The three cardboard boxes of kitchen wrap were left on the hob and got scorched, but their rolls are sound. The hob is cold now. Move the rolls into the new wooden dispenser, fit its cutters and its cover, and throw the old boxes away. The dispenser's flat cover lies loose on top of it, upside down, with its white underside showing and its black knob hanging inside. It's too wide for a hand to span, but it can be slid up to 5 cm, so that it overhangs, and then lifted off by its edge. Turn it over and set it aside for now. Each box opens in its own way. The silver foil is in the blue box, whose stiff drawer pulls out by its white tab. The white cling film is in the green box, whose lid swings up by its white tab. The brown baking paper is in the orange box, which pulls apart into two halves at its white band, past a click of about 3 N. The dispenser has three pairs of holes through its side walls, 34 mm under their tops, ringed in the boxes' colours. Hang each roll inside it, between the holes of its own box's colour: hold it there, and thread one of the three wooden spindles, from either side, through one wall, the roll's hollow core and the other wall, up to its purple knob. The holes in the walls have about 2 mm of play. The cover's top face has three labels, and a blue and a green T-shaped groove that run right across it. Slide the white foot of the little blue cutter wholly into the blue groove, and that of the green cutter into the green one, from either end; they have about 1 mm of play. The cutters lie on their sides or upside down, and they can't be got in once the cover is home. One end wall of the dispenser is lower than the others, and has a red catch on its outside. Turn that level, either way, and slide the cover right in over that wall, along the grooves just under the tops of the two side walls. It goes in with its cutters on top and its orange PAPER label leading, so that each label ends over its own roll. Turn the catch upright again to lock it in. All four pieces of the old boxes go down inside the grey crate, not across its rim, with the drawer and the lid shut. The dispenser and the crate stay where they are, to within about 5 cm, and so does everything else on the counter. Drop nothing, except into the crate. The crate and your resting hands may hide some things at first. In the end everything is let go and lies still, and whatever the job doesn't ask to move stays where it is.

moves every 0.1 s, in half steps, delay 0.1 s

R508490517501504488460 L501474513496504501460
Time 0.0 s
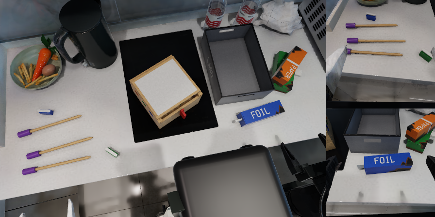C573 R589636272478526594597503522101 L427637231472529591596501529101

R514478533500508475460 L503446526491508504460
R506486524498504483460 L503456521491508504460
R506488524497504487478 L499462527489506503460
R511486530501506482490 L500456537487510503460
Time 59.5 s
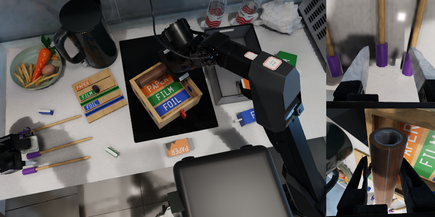C573 R498656335459586529550549428030 L391675265520598506530500405044

L477500502
L481500503499500504500
L481502501498500506500
L484502500
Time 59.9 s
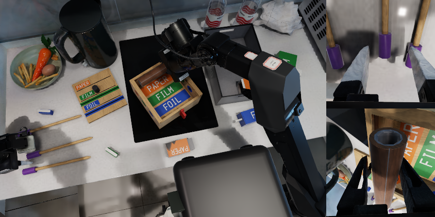C573 R498656335459586529550549428030 L388675265517598505530500405044

L481500501499500504500
L483500502
L491500502
hold
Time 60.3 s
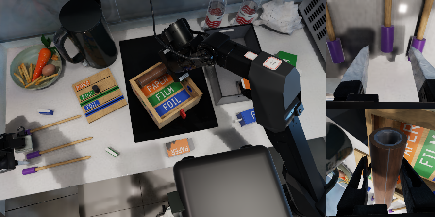C573 R498656335459586529550549428030 L385675265515599505531500405044

hold
hold
hold
hold
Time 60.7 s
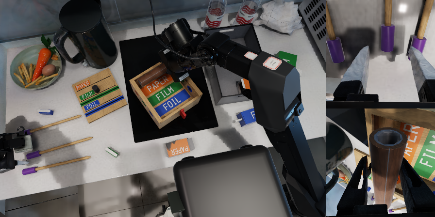C573 R498656335459586529550549428030 L385675265515599505530500405044

hold
L502518501
L504532499
L506538500
L509532496498498499500
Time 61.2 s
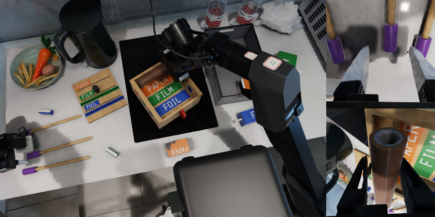C573 R498656335459586529550549428030 L384679266514599506530501405044

L508524500
L508520500
L508520502
L508520500
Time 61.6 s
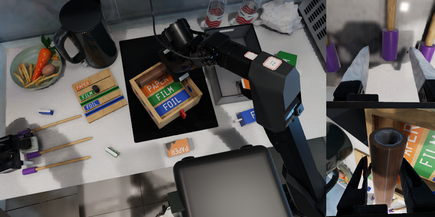C573 R498656335459586529550549428030 L385682266513599506531501405044

L508518500
L508518500
L506512500
L506508500498500499460
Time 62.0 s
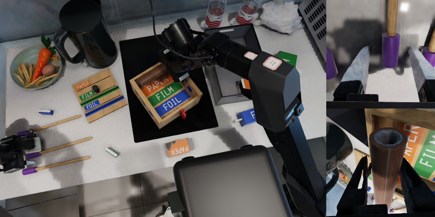C573 R498656335459586529550549428030 L385685266514599505531501405044

L504504501498500499460
L504502501500500500470
L504502501500500500481
L504502501501500498481
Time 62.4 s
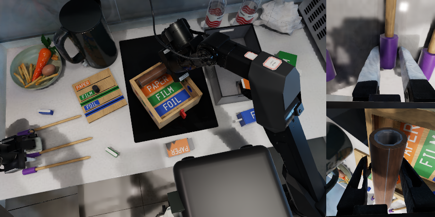C573 R498656335459586529550549428030 L386685266513599505531500405019

L504502501501500498481
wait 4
R498512499504502499490 L508476502
R497524497509504498490 L511452505500498500490
R498534493501502496490 L532448519505494503490
R500536492495500495490 L546452535511490507490
R501532498495500497490 L557462534511492505490
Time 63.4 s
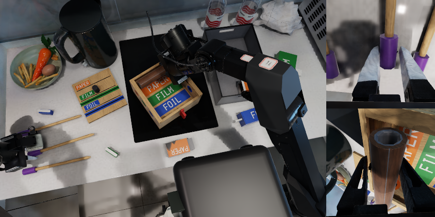C573 R497660334460586532550550429030 L392679269514599507536501407019

R501532498495500497490 L561472529509492505490
R501534498495500497490 L560476531509490505490
R502536501495502497490 L564476532510492503490
R502534501495502497490 L562476533511492505490
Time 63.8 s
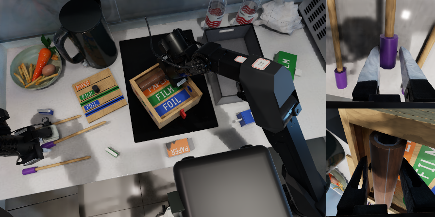C573 R497665334461587529551547428030 L405676274512599512544506410019

R500534500493500496490 L564478534511490505490
R500532500495500497490 L564478532510492503490
R501522502 L562478531510492503490
R502512501 L554480529509492505490
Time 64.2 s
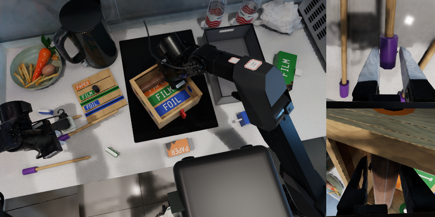C573 R497670334463589527552544427030 L417673280508598518551511415019

R502506501 L547482525509494505490
R502504501 L536484520508496502490
L524486513506498502490
L517488513
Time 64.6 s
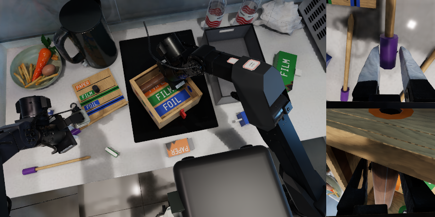C573 R497671334463589527552544427030 L425672284506597521554515417019

L515490512504498501490
L515490512
L511492511504498501490
L510492511
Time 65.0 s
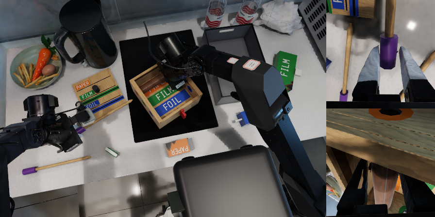C573 R497671334463589527552544427030 L429672284506597522555515418019

L509492513504498501490
L511490513
L507490512
L499492510
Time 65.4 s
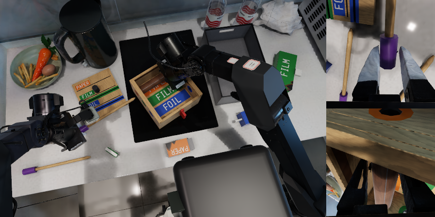C573 R497671334463589527552544427030 L431671286506597523556515418019

L496492507
L496492507
L495492505
L495492505
L497494503
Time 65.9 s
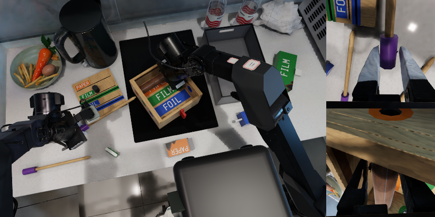C573 R497671334463589527552544427030 L431671286506597523556516418019

L497498503
hold
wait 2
L503498503499496502490
L508496508
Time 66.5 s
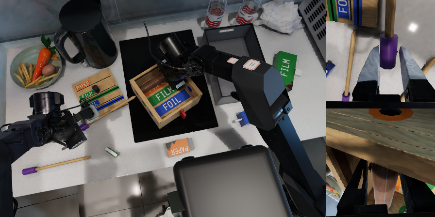C573 R497671334463589527552544427030 L430670287504597524557517420019

L513496512499498504490
L511498507
L513502506
L513504506
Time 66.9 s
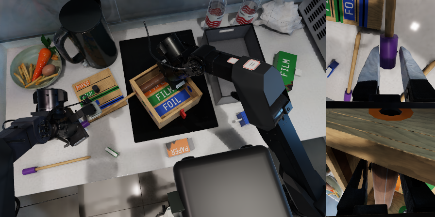C573 R497671334463589527552544427030 L432669289502597524558518420019

L517504507
L512502503
L511502505
L512502507
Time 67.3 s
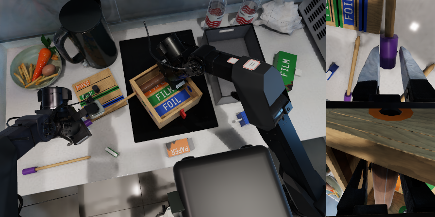C573 R497671334463589527552544427030 L434669290502597524558518420019

L516502509
L513502506
L512502507
L512502507
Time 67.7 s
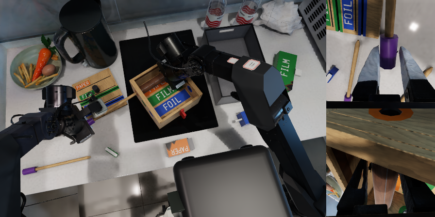C573 R497671334463589527552544427030 L436669291502597523557518420019

L514502508
L511502505
L507502504
L504502501
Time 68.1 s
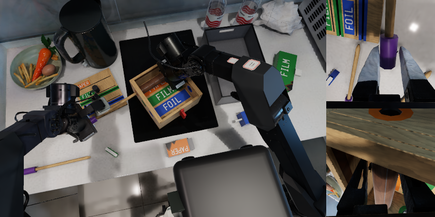C573 R497671334463589527552544427030 L438670292503597524557518420019

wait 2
L520502511
L537502524
L549502534
L553502535
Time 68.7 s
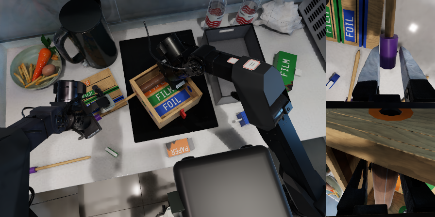C573 R497671334463589527552544427030 L443670296502597523558518420019

L553504535
L553504535
L553504535499502498490
L553504535
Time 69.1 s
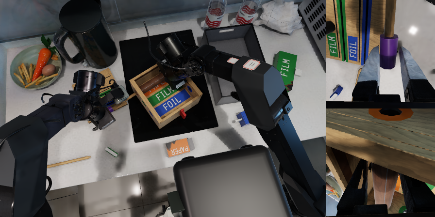C573 R497671334463589527552544427030 L453669303503597523558517420019

L553504535
L551504534
L534504521
L525506515
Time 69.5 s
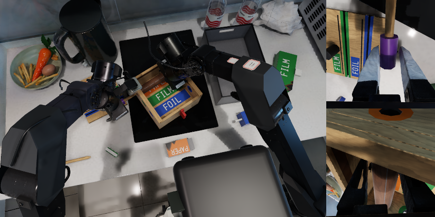C573 R497671334463589527552544427030 L462670309504597523558517420019

L520504511
L525502515
L527504515
L516504509
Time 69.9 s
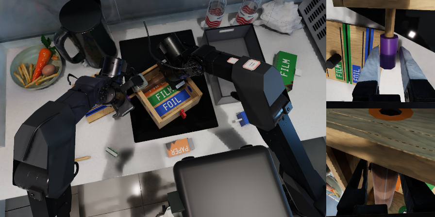C573 R497671334463589527552544427030 L465670312503597523558517420019

L515504506
L515502506
L518502509
L511504505
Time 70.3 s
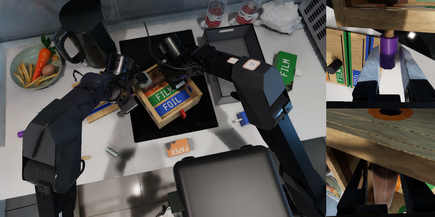C573 R497671334463589527552544427030 L468670313503597523558517420019

L509502505
L511502505
L514502508
L513504506
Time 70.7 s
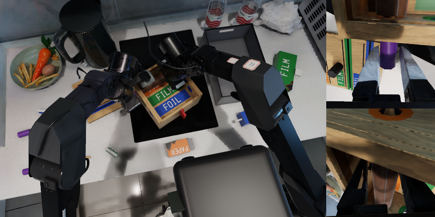C573 R497671334463589527552544427030 L470670315503597523558517420019

L508502502
hold
hold
hold
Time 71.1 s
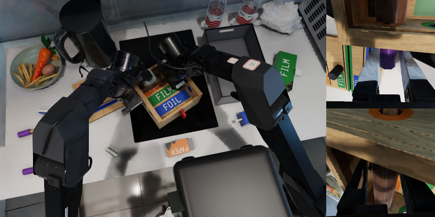C573 R497671334463589527552544427030 L470670315503597523558517420019

R500500500500500500514 L502502501500502500514
R501500498500500500508 L502502501500502500513
R501500498500500500505 L502502499498500499510
hold
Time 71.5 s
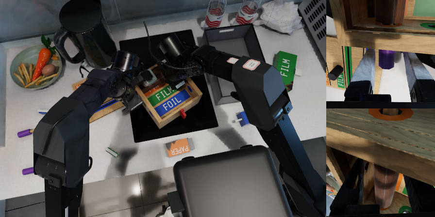C573 R497671334463589527552544427038 L471670315503597523557517420031

R508480494 L494486492
R516458488 L489470487
R522440481498500499500 L475466477498504499500
R525434476 L464468472494508498500
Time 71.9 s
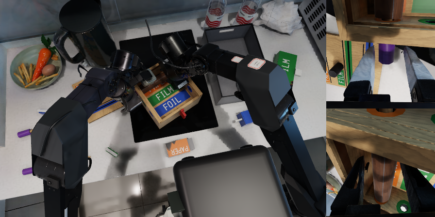C573 R500665332464589526552543426037 L470666313504597522556517419031

R522448456495500495500 L448486463489512495500
R521460437490500491500 L439500459487514494500
R515470438488498491500 L442506460489510495500
R517476438488500491535 L445504458491510494513
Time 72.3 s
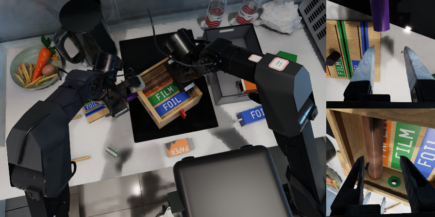C573 R504657322468592521553536423037 L460666305509599514548508413031

R517476436489502493535 L442502453490512489513
R519472430489502493522 L435502449490510489507
R521476429489504495505 L432506453492506492500
R521482429489506495500 L433508455494506492500
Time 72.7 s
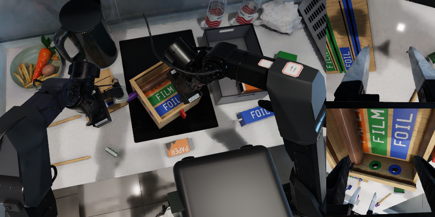C573 R507652310472595515551528419071 L450668296517598506539499408043

R523484428489506495500 L432508459494504492500
R523494428489508495500 L430510461496502493500
R523502428489510493500 L429510462496500491500
R522508427490510491500 L429512462496500491500
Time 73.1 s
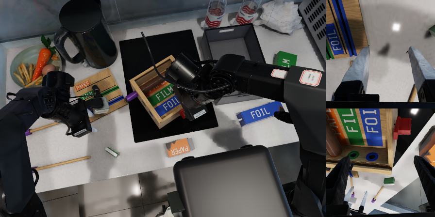C573 R512651296476597509545519413072 L438670289523597502535494406043

R512522433489510489500 L430510461498500493500
R506536438489512487500 L431510455500498492500
R504544439490512485500 L434508453502496492500
R499554442492512483500 L434504451504496493500
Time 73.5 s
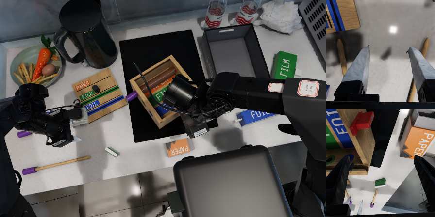C573 R513656284484599503537509407072 L425672281529596502533492406043

R495558449494512482500 L439502451505496491500
R494562451494510482500 L439502449505496491500
R496552460496508484500 L442500445508494492500
R501540467497506489500 L446498440511492490500
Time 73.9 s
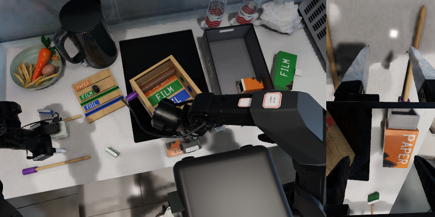C573 R512667275495600501528502404072 L414673272535593506532494405043

R501534471499506489500 L446496440512492493500
R501520482500502494500 L442498445511496497500
R500510492 L439498449508498500500
R501504498 L439500451506498502500
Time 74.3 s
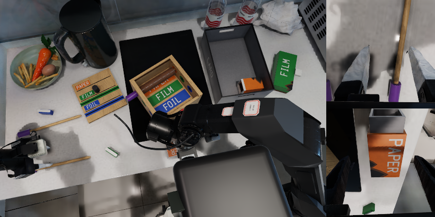C573 R512671272500600500526500403072 L403672262537592515532502405043

L437506458501500504500
L440508468498502506500
L446508477498504506500
L456506480497504505500
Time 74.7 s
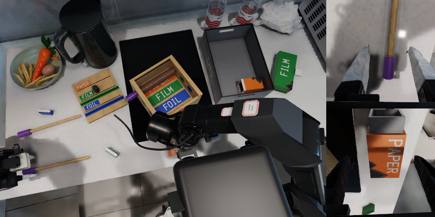C573 R512671272499600500526500403072 L392673255535593514529504404043

L468504487
L474504489497502503500
L476504489495504503500
L478504490
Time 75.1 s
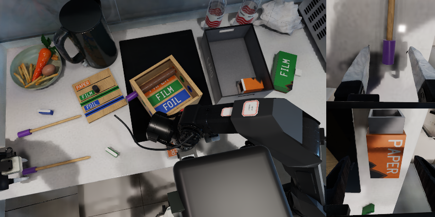C573 R512671272500600500526500403072 L387674253533594511526502403043

L481504493497502503500
L482504491
L483502493497502503500
L481502493
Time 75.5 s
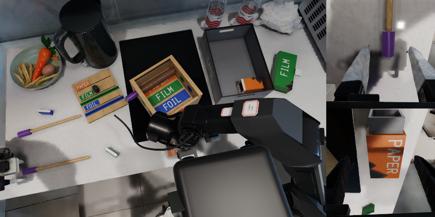C573 R512671272500600500526500403072 L384675252531595509524501403043

L487500494498502501500
L491500494
L497500497
L497500497
